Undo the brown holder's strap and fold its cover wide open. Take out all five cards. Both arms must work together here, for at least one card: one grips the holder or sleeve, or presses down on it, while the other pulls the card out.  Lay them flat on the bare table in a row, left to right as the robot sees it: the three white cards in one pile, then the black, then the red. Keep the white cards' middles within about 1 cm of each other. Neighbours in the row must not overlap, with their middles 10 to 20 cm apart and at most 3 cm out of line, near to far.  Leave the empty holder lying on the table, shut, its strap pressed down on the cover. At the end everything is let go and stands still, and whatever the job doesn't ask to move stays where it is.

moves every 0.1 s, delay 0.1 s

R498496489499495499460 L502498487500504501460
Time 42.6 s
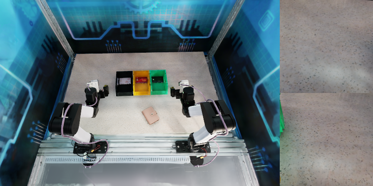C560 R570718389500541591599490504093 L431717390495539592600495508093

R497493478498491498460 L505496474499509501460
R493490472497484497466 L509493466499516502466
R491487474498478496486 L512488468500521503485
R487493476496474494493 L517492470498525503493
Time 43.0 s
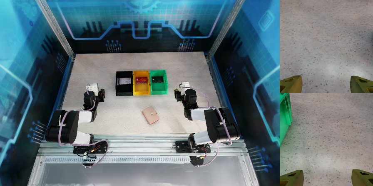C560 R570714382492542591598489514040 L431715381503539592600495498040

R482501473493471493500 L522499468496528504500
R478503472492469493500 L526503466495530504500
R476503472493468494500 L528505465494531504500
R475501473494468494500 L530507464494531504500
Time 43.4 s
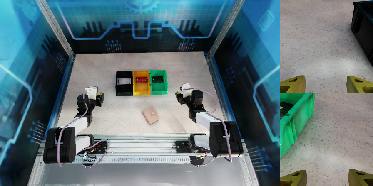C560 R566715374470550582590485542040 L436712371527541587596499471040

R473497475495468494500 L531507463494531504500
R472492479497468495500 L531508463494531504500
R473489480498468495500 L531507463494531503500
R474491479497468495500 L531504464495531503500
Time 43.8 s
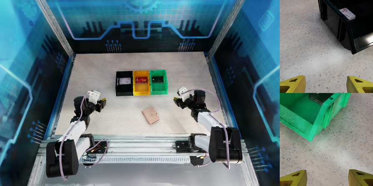C560 R559716367452556567574484566040 L444715361547547575585499447040

R474492478497469496500 L531499466497531502500
R474495478496469496500 L530493468499531502500
R474498477495469496500 L530491469499530502500
R473500476495469496500 L530492469499530502500
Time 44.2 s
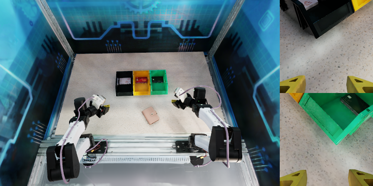C560 R555715363441561553556483581040 L450716353562552560570499429040

R472499475495468497500 L531493468499530501500
R471499475495468497500 L529495469499528500500
R471499476494469498500 L526496471498525500500
R471499475494469498500 L523495475498522499500
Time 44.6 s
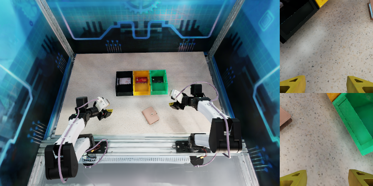C560 R547717358433568529526485595040 L457717345573555540549500413040

R472499475494470498500 L521494479499520499500
R473500475493470498500 L518494482499517499500
R474500475493471498500 L516494484499515498500
R475501475492471498500 L513493486499513498500
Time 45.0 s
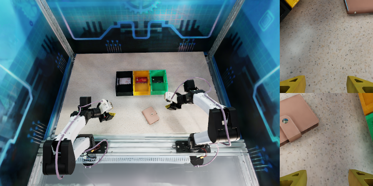C560 R540718355431572510502487599040 L461718341577557530537499407040

R476501475492471498500 L512493488499511497500
R484499479493479499500 L510492491499509497500
R487500480493481499500 L509491492499507497500
R489500480493483499500 L507490494499506497500
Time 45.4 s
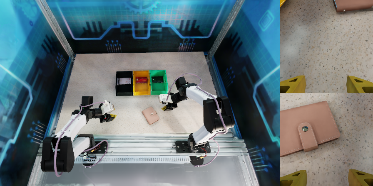C560 R534720351434574491477491597040 L463719340578558524530499405040

R487501482492483498500 L507490494499505496500
R491500484493487498500 L506490494499505496500
R494500485493488498500 L506491494499504496500
R496501486493489498500 L506491495499504496500
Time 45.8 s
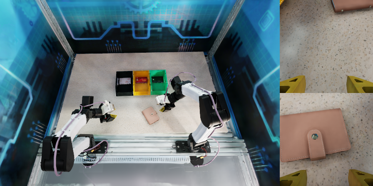C560 R531721349436574482466493594040 L463718339578558524529499404040

R496503487493488497500 L506491495499504496500
R496504486493488497500 L506491495499504496500
R497504486493488496500 L506491495499504496500
R498502486493490497500 L506491495499504496500
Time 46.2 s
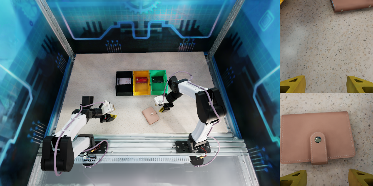C560 R529723349439575475456495590040 L463718339578558523529500404040

R500500487494493497500 L506491495499504496500
R502498488494496498500 L505492496499503497500
R502497489494497498500 L503494497
R502497489494497498500 L502497498
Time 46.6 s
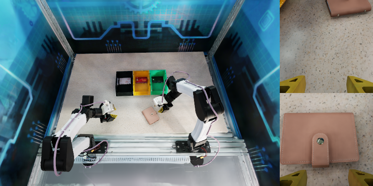C560 R528724348441576472453495588040 L464716339580556521526499404040

R502497489494498498500 L501498498
R502497489494498498500
R502497489493498498500
R502497489493498498500
R502496489494498498500
R502497490494498498500
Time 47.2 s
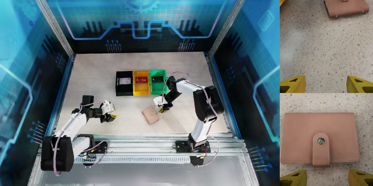C560 R528724348441576472453496588040 L464716338581556520526498403040

R501496490494498498500
R501496490494498498500
R501497490494498498500
R501497490494498498500
R501496490494498498500
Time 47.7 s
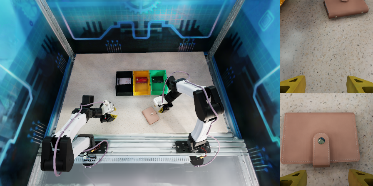C560 R528724348441576472453496588040 L464716338581556521526498403040

R501496490494498498500
R501496490494498498500
R501496490494498498500
R501496490494498498500
R502497490494498498500
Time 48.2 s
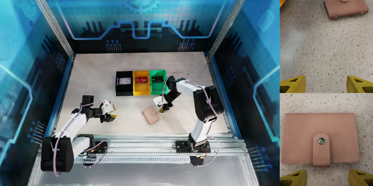C560 R528723348441576471452497588040 L464716338581555521526498403040

R502499490494499499500
R502500492495499499500
R502500494497499499500
R501500495
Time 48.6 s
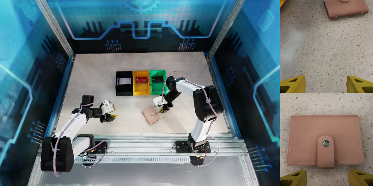C560 R528723347442575469451499587040 L464716338581555521526498403040

R501500496
R501500496
R495503494499500499500
R490505492500500498500
R485508491502500497500
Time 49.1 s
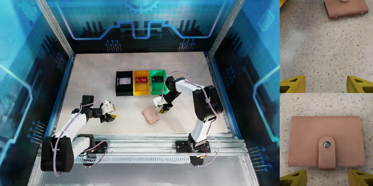C560 R527723346443576468450499586040 L464716338581555521526498403040

R484511492503501497500
R490508495502503498500
R492506498503504498500
R492505500504504499500
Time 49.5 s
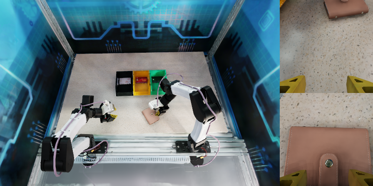C560 R522727343446578468448499586040 L464716338581555521526498403040

R491505498504503499500
R493502498503503499500
R497501500502503499500
R500502500501503499500
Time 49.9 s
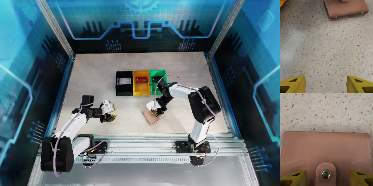C560 R520728342447579469448499586040 L464716338581555521526498403040

R502504499
R502505498499502499500
R503507497498502499500
R503508496497502499500
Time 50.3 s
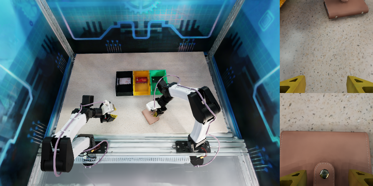C560 R520728343447579470449499586040 L464716338581555521526498403040

R503508496497502499500
R503508496497502499500
R502507497498502499500
R502506497498502499500
R502506497498502499500
R502506497498502499500
R502506497498502499500
R502506497498502499500
R502505497
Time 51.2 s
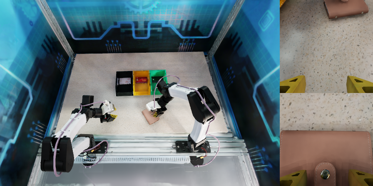C560 R520730342448579469449500586040 L464716338581555521526498403040

R502504498
R502503498
R502503498
R502503498
R502503498
R502503498
R502503498499501500473
R502503498499501499473
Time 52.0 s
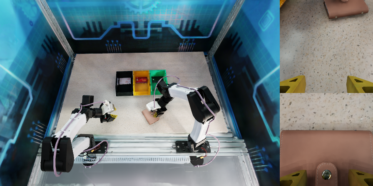C560 R520730342447579469450500586023 L464716338581555521526498403040

R502503497499501499486
R503502498499501499493
R503502498499501499493
R503502498499501499493
R503502498
R503502498
R503502498
R503502498
R503502498
R503502498
R503502498
R503502498
R502500499
R501497500500500500490
R501496500
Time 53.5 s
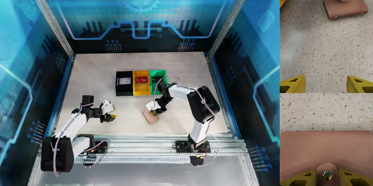C560 R520730342447579469450500587020 L464716338581555521526498403040

R501495500500500500504
R499495496500507500500
R496495493500515500490
R494495489500521500490
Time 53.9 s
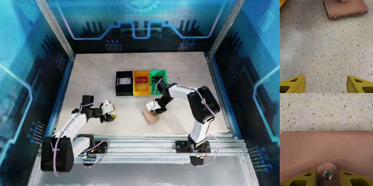C560 R520730342445579472454500589020 L464716338581555521526498403040

R492495488500524500504
R491495490500526500500 L511502499500501500500
R491495493500527500490 L522504497500502500500
R491495495500526500490 L534507497500506499500
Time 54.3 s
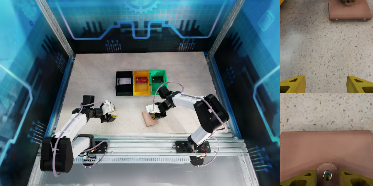C560 R518730336440579487478500598020 L470715336583554515519498402040

R492495497500524500504 L536513500500506500500
R493495499500522500500 L532516504500504501500
R495496502500516500490 L529516506501502501500
R498497504500510500490 L525513508503501500500
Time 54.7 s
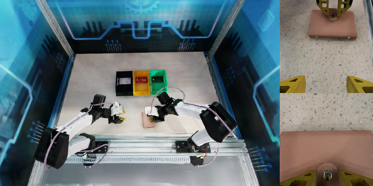C560 R516729334439579495494501600020 L481717333584554504508495400040

R500499505501506500504 L523513508503501500500
R501500505502504500500 L518512508503500500500
R501500505502504499490 L514509509504499500500
R501500505502503499490 L511508509504499500500
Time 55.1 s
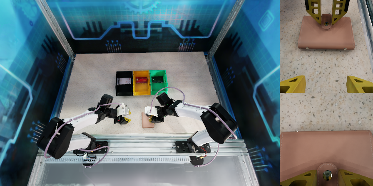C560 R515729334439579496497503600020 L488720332585553499502494400040

R501501505503503499490 L510508509504499500500
R502501505503503499504 L509508509504499501500
R502501505503503499500 L509507509504499501500
R502501505503502499490 L509506510504499500500
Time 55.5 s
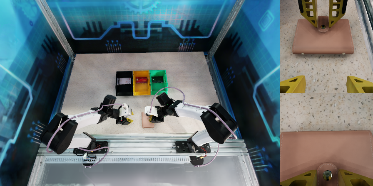C560 R515729334439579496498503600020 L490722331585553496499494400040

R502501505503502499490 L509505511504499500500
R502501505503502499490 L508504512504498500500
R502501505503502499504 L506502511505498500500
R502501505503502499500 L503501511505497500500
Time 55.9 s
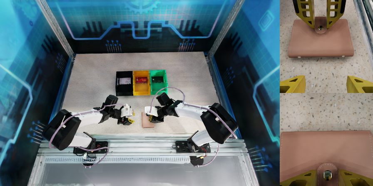C560 R515729334439579496498503600020 L492723332585553494497494400040

R502501505503502499490 L502501511504497500500
R502501505503502499490 L501502511504496500500
R502501505503502499490 L501502511504496501500
R502501505503502499504 L501502510504497501500
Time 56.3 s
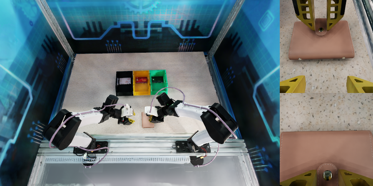C560 R515729334439579496498503600020 L492722332585552495497495400040

R502501505503502499500 L501503510503497501500
R502500505503502499490 L501503510503497501500
R502501505503502499490 L501503510503497501500
R502501505503502499504 L501503509503497501500
